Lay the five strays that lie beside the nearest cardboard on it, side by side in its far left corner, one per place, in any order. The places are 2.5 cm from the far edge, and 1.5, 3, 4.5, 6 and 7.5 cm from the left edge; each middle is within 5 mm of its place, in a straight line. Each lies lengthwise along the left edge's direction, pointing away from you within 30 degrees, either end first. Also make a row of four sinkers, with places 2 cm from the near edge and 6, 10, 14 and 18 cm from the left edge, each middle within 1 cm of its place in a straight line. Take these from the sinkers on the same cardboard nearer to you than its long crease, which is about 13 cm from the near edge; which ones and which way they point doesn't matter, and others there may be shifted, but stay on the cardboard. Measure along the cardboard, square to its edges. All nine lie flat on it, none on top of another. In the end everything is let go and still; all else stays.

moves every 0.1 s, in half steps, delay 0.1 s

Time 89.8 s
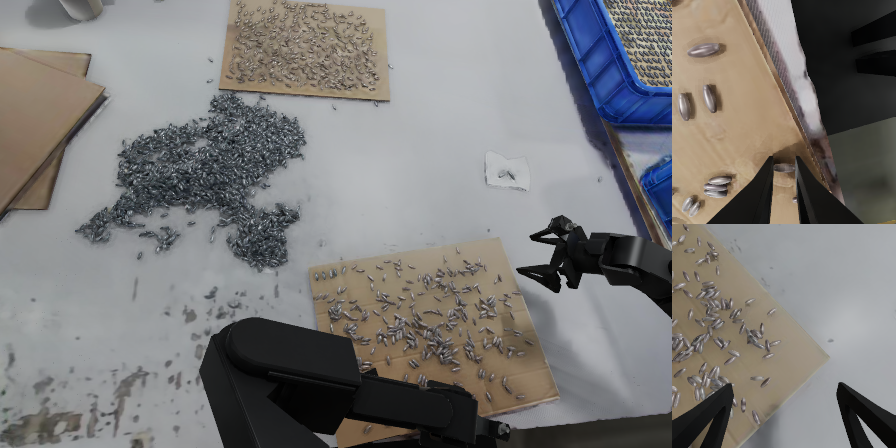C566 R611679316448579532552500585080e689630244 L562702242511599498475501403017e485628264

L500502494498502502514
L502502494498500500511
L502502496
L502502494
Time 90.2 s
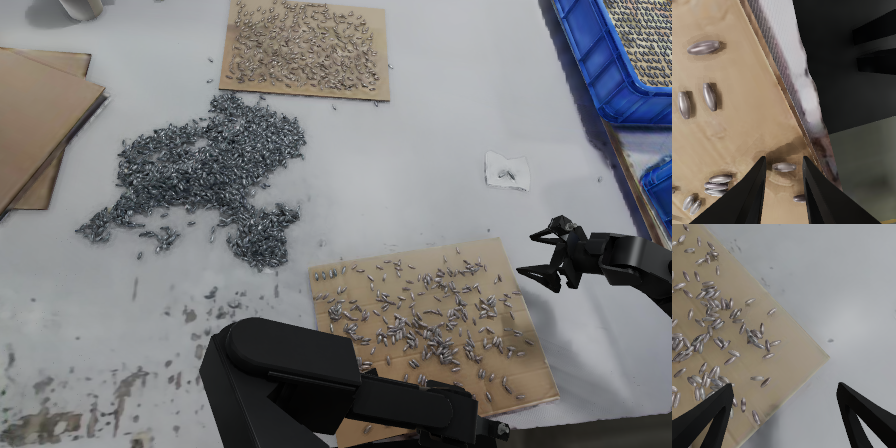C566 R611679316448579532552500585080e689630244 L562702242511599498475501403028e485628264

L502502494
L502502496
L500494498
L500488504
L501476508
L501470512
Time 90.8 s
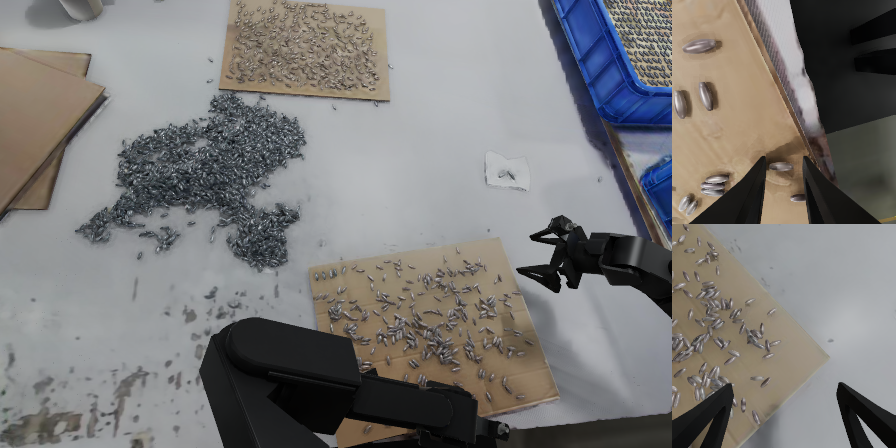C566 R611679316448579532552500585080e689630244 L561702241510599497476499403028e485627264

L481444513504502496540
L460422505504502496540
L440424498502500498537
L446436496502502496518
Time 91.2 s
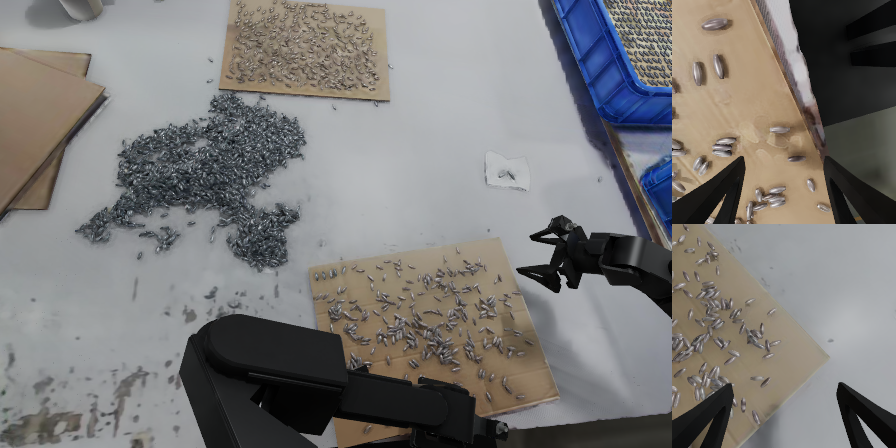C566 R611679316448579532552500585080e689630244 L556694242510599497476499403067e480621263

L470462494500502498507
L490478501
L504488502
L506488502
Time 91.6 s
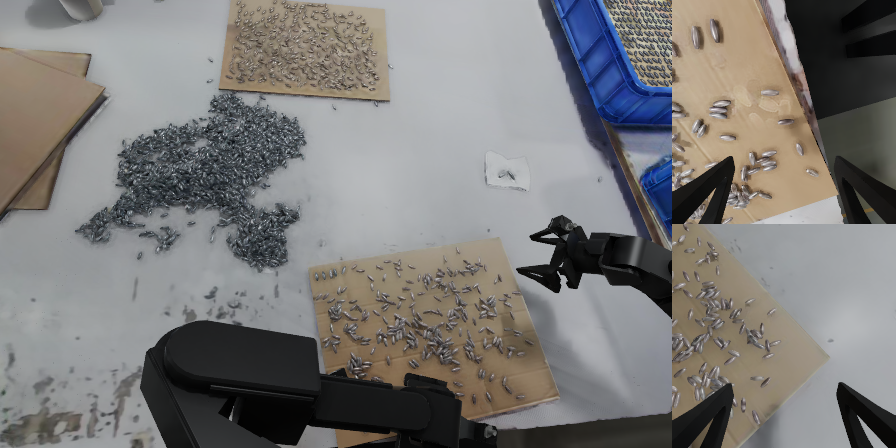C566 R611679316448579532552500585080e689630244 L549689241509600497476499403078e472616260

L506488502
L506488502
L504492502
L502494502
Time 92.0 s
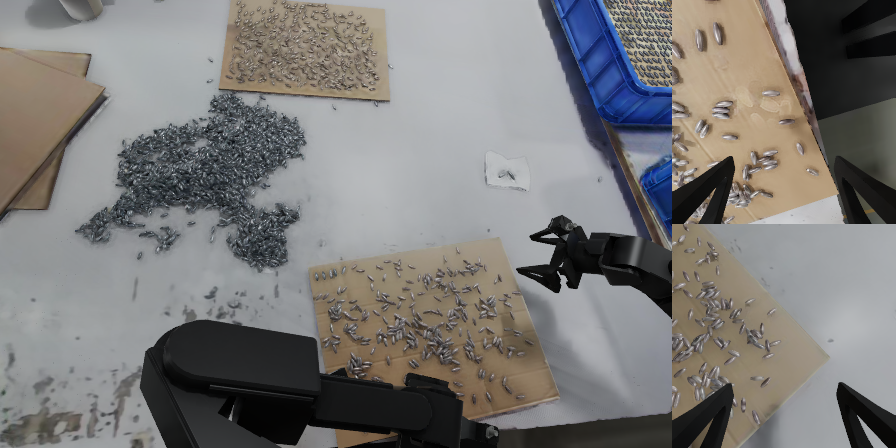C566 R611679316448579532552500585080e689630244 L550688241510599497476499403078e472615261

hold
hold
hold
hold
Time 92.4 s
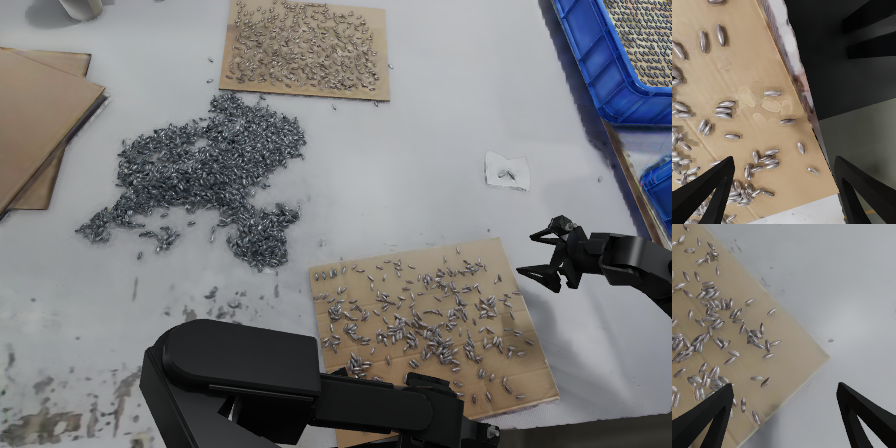C566 R611679316448579532552500585080e689630244 L550687242510599497476500403078e472615261

L495500520502484498460
L487500539502466494460
L474502558502462496460
L461508568500462498472
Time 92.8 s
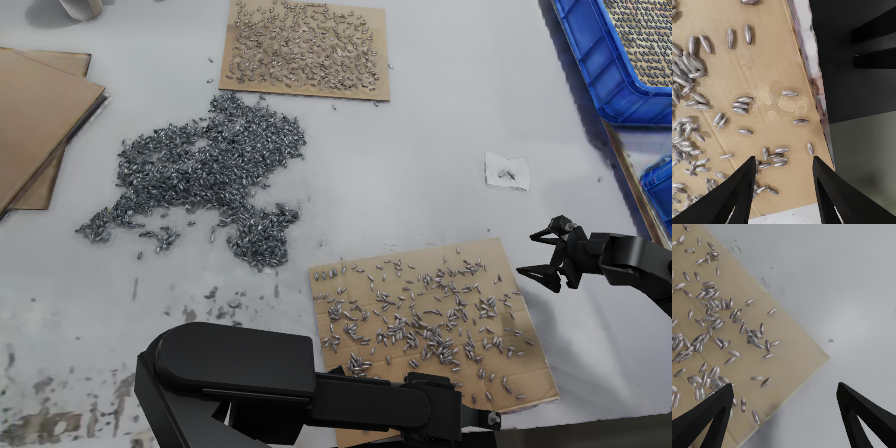C566 R611679316448579532552500585080e689630244 L550686246513599500487502401036e470614259

L470510560502470500487
L468510564502468500500
L467508570502464498500
L466510566504470500500
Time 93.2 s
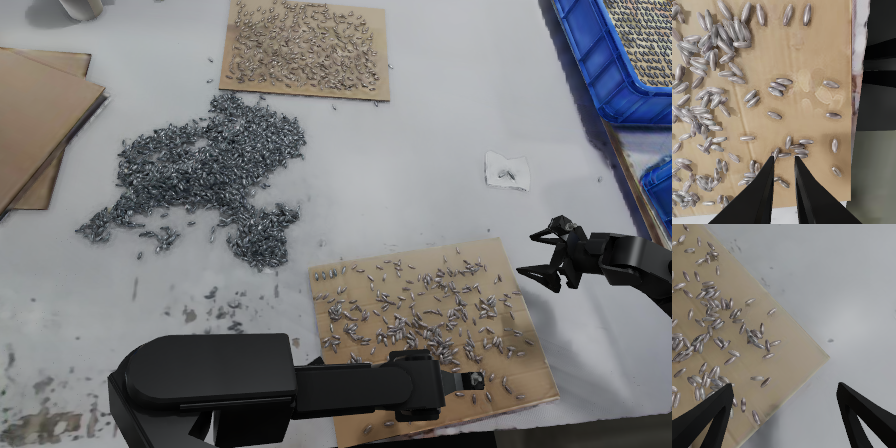C566 R611679316448579532552500585080e689630244 L546686256516599503508501400016e465612256

L464510564502470500500
L465510570502464498500
L466508566504470500500
L462512562500470502500
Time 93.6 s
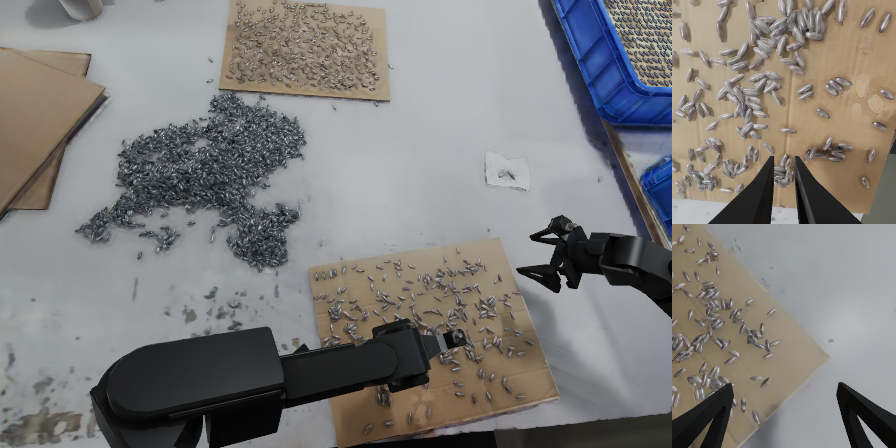C566 R611679316448579532552500585080e689630244 L542686268517598508527503404016e462611253

L463514568500464498500
L464512566504470500500e487516483
L460516559500470500500e489518483
L462524562498464498500
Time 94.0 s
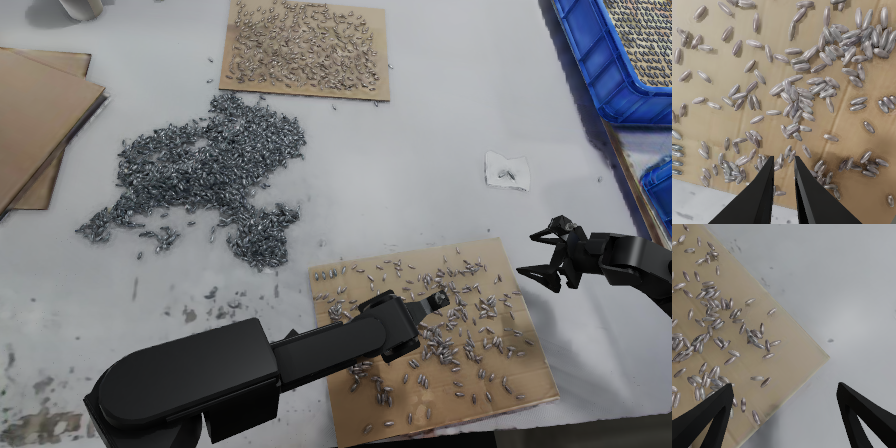C566 R611679316448579532552500585080e689630244 L539686281518598513544504410016e460612252

L460524551498468500500
L464520556500470500500
L468524560500466498500
L468524552500470500500
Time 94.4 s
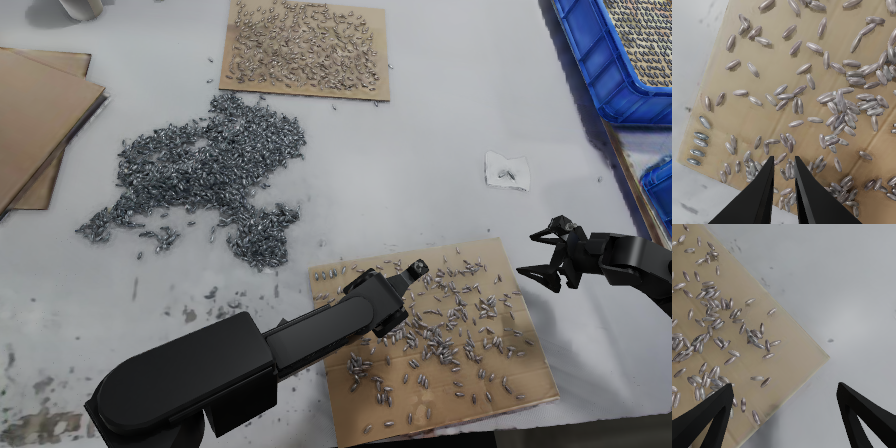C566 R611679316448579532552500585080e689630244 L533687292516597517562503422016e460613251

L475524550498472498500
L476526557498470496500
L474526552500472498500e512530501
L472526552500470498500e514532501
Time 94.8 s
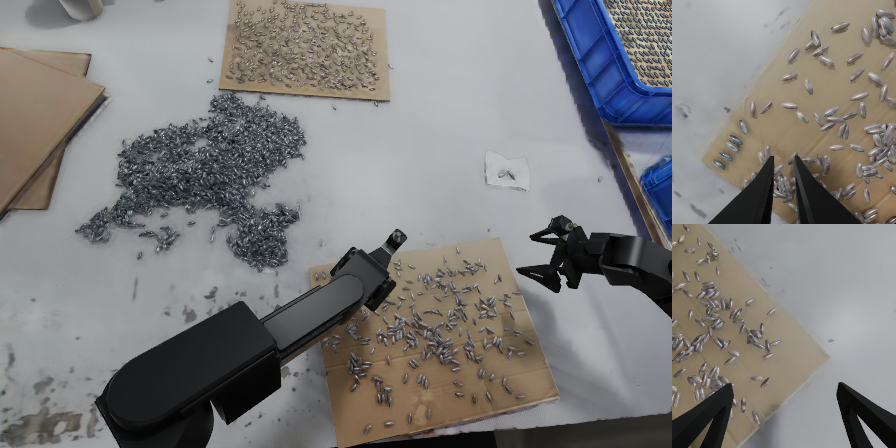C566 R611679316448579532552500585080e689630244 L529689304515596521576502435016e462615252

L474530554498468498500
L475528550498474500500
L477524545500472498500
L476524536498468498500
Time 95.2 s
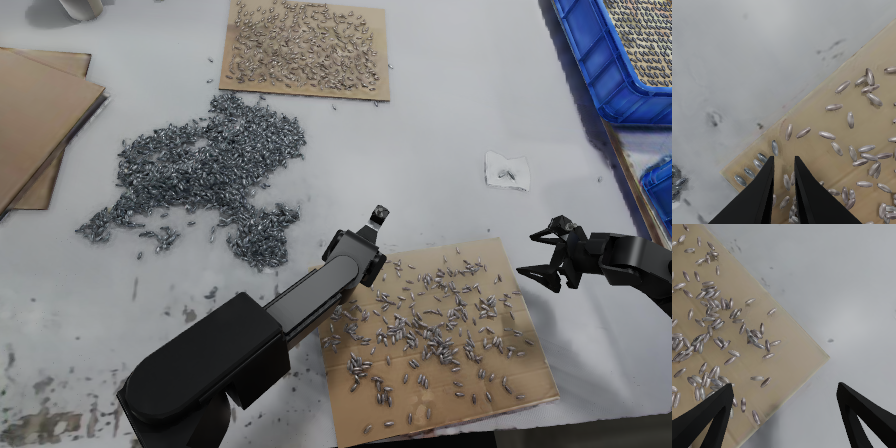C566 R611679316448579532552500585080e689630244 L525691314513596525587501451016e464619253

L482524525498474498500
L492532505498486500500
L497536490496494500500
L495540484
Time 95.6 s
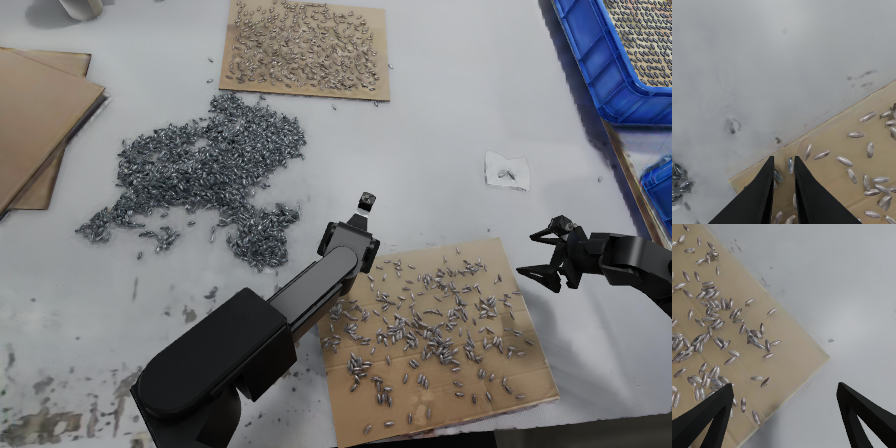C566 R611679316448579532552500585080e689630244 L523692319511595528593500463016e466621254

L495536486
L495530488
L497530488
L495532486
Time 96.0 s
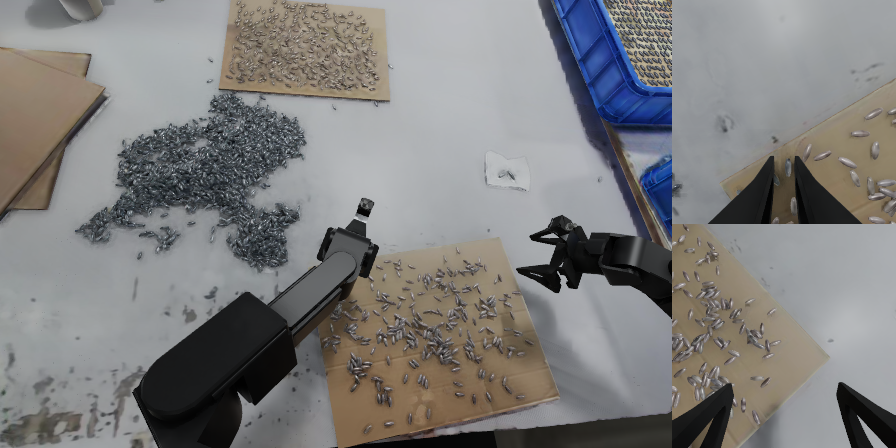C566 R611679316448579532552500585080e689630244 L523695318512596527593499463016e466622254

L495534486
L495530488
L495524492
L494520494
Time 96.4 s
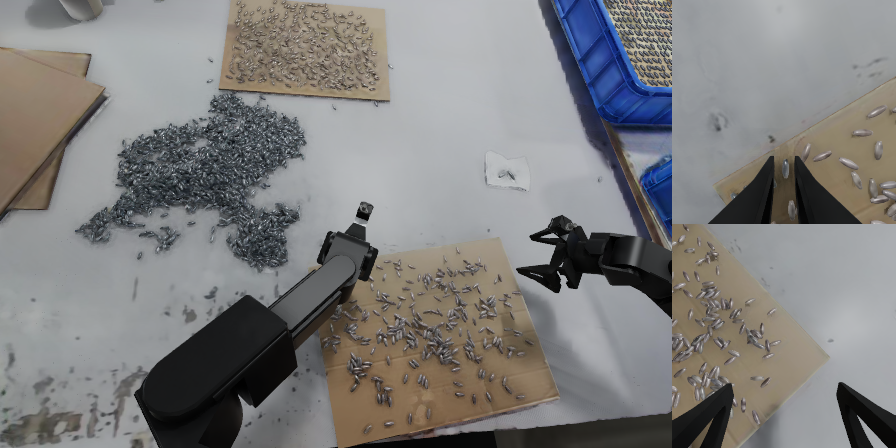C566 R611679316448579532552500585080e689630244 L524697317512596527593499464016e467624253

L496518494
L495518492
L495518492e500516494
L496516494
L500510496
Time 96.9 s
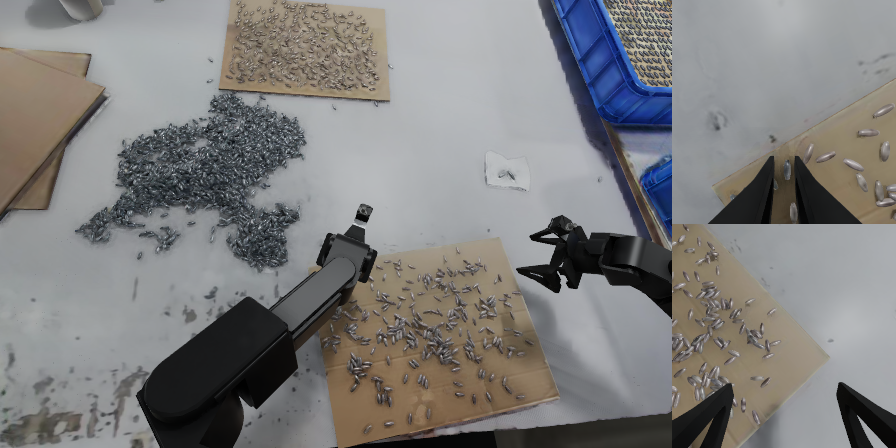C566 R611679316448579532552500585080e689630244 L523699316511596527593499464016e467625253

hold
L500496504
L500496504
L498496504
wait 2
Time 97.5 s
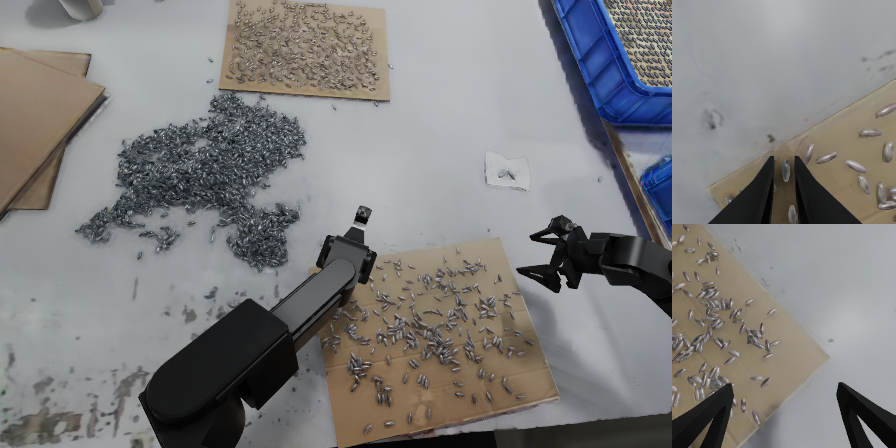C566 R611679316448579532552500585080e689630244 L523700316511596526593499464016e467626253

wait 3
L498508494
L497516488498500502500
L497522484
L499526482
L497522484
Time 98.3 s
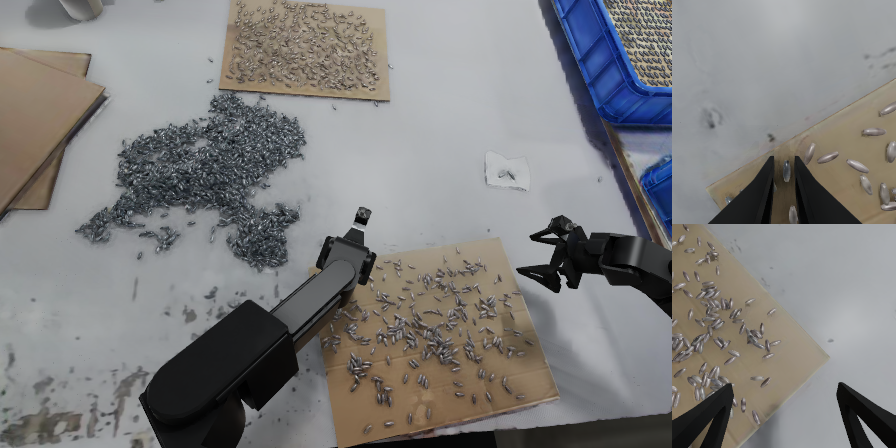C566 R611679316448579532552500585080e689630244 L523701315511596526593499464016e467626252

L497518488
L499512492498500502484
L497512492498500502484
L499510492
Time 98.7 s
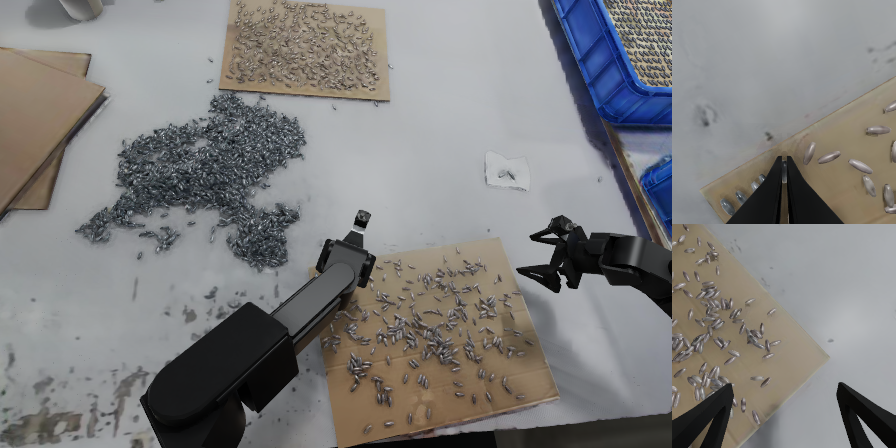C566 R611679316448579532552500585080e689630244 L523702315511596526593499464004e467627252

L499510492
L499510492
L498488502
L497466510
L501464514500484500497
L503468518504470498497
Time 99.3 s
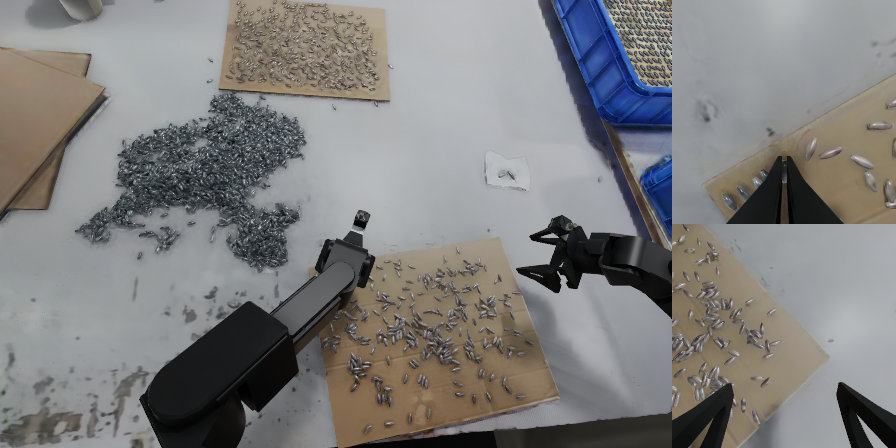C566 R611679316448579532552500585080e689630244 L521702315508597524595501468003e467627252

L522474507504470494497
L534476504505470492497
L532484498501470492497
L528490496498470494497
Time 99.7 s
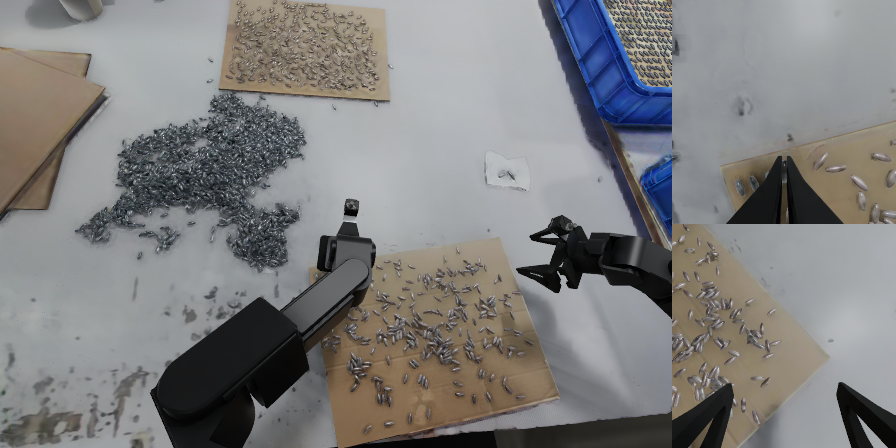C566 R611679316448579532552500585080e689630244 L520698318500596529600502493003e470628254

L524488498500470494497e526528504
L522488499502468494497e526530502
L516504495502482494497
L513512491
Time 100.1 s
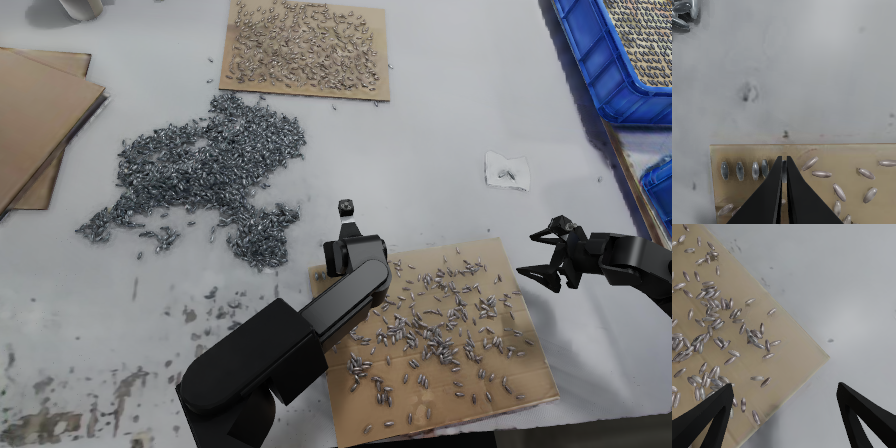C566 R611679316448579532552500585080e689630244 L522697317495596527599501517003e474633254

L501514490
L498506496
L498502498
L496502500
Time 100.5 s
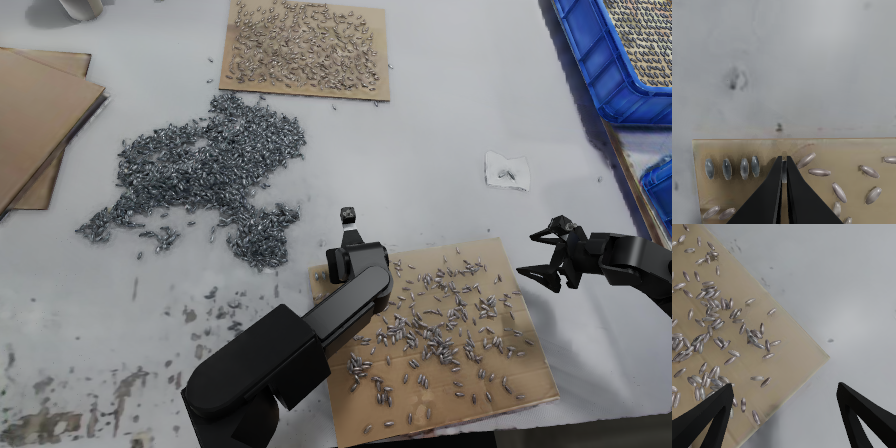C566 R611679316448579532552500585080e689630244 L523701315495596527599500517003e475635253

L494508496
L494506496
L494504498
L494502500
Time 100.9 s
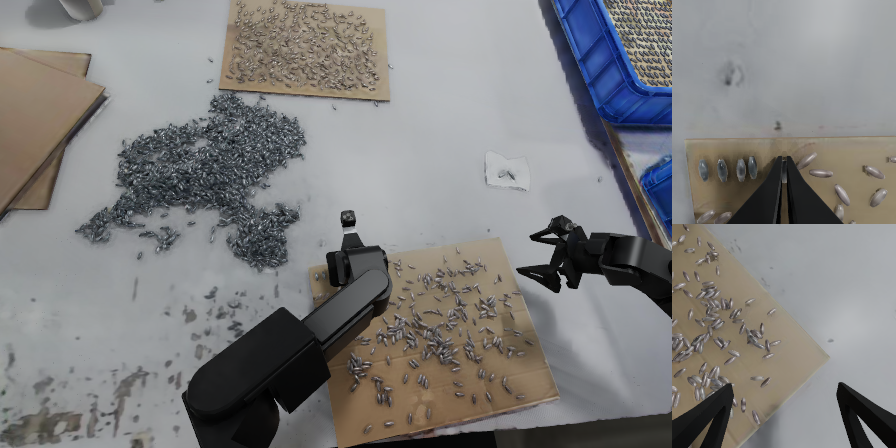C566 R611679316448579532552500585080e689630244 L524702314496596527599499516003e475637253

L494502498
L494502496
L494502496
L494502496
L494502496
L494502496
L494502496
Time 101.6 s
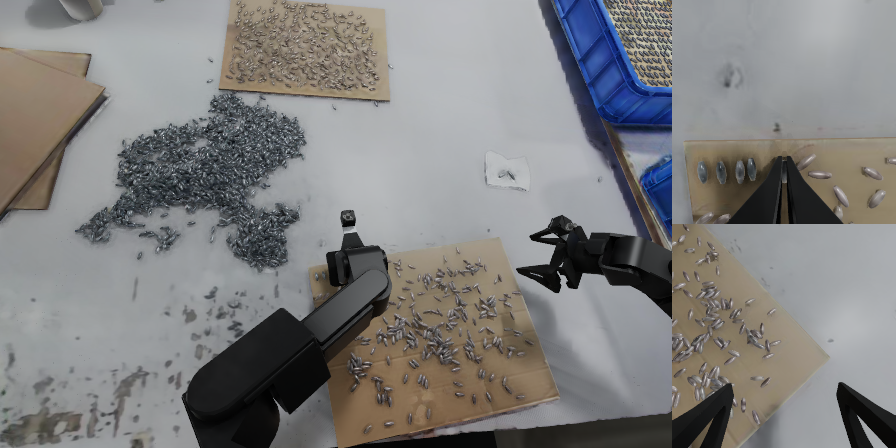C566 R611679316448579532552500585080e689630244 L524702314497596528599499516003e475637252

L492502497
L492502497
L494502498
hold
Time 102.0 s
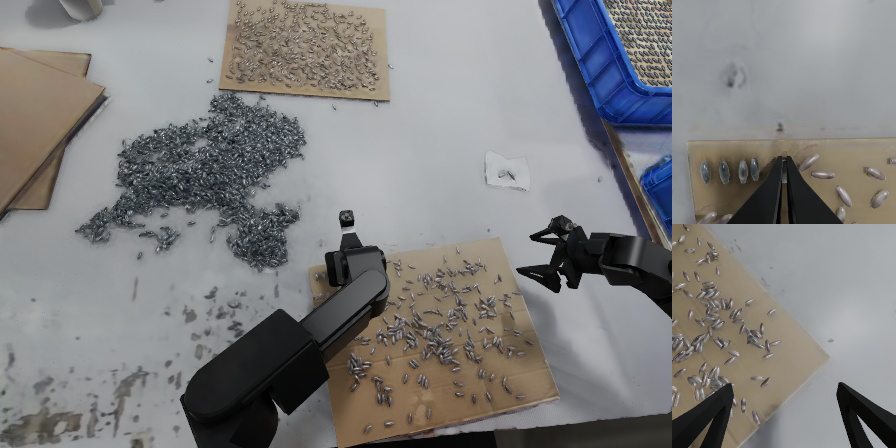C566 R611679316448579532552500585080e689630244 L523702314497596528599499516003e474637252

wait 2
L496502498498498500497
L492502495498496502497
L494502498498496502514
L498500498498498500509
L500500500500500500506
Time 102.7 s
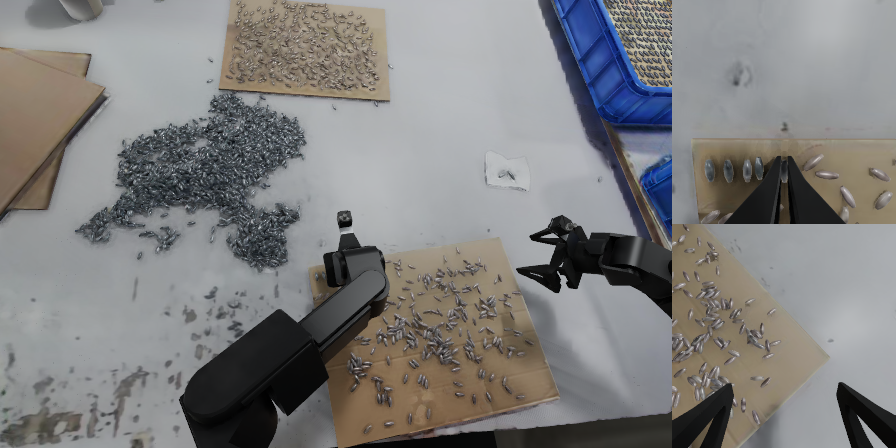C566 R611679316448579532552500585080e689630244 L522703314496596527598499518008e474637252

L500496504
L502492506
L502492506
L501486510
L501478514
L501472516
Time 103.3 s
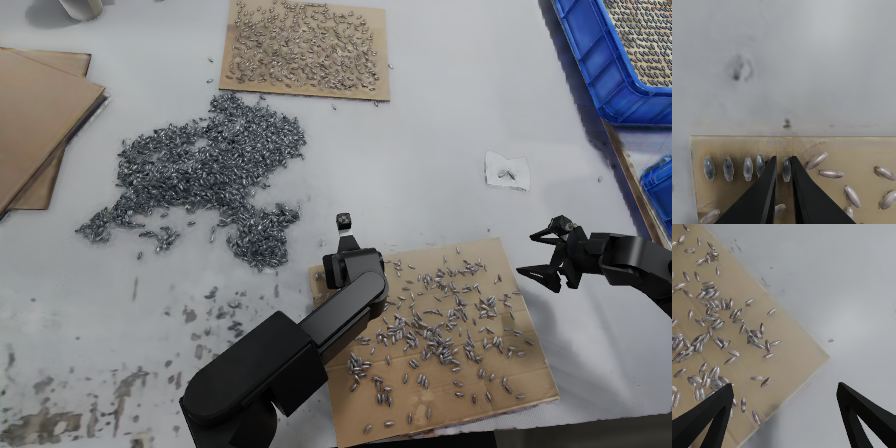C566 R611679316448579532552500585080e689630244 L522703313496596526598499518012e474637252

L501462522
L499468518502516502528
L499480512498532504528
L494488506496536506516
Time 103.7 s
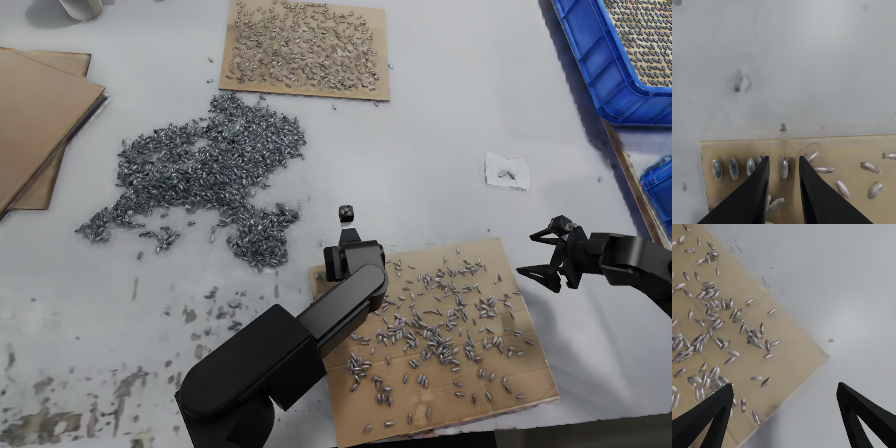C566 R611679316448579532552500585080e689630244 L522700315497597525599500511030e473634253

L493486508496536506500
L493486510498536506500
L487486511498534506500
L485488509495534508500
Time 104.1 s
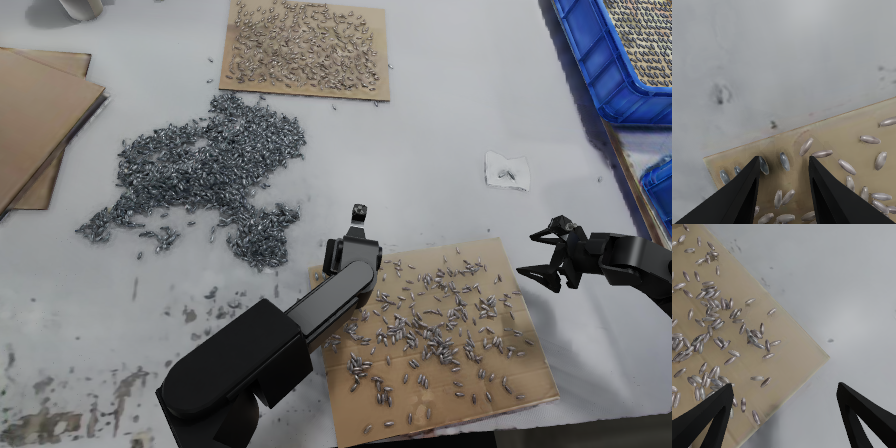C566 R611679316448579532552500585080e689630244 L523698314502598522598502481038e470628254

L485488513497534508500
L489488513498534506500e494480506
L485488513496534506500e496482504
L485490513496532506500
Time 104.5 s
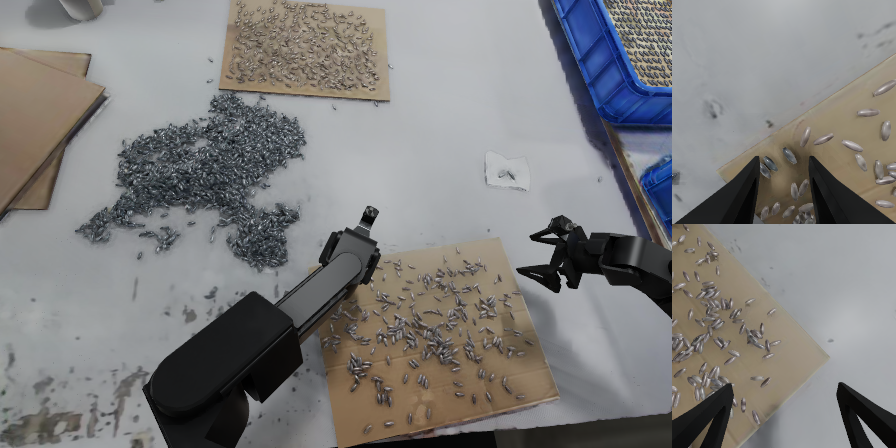C566 R611679316448579532552500585080e689630244 L523698313505599516589503454038e468623255

L485484519500532506500
L485484519499534508500
L485490513497534508500
L485490515497532508500
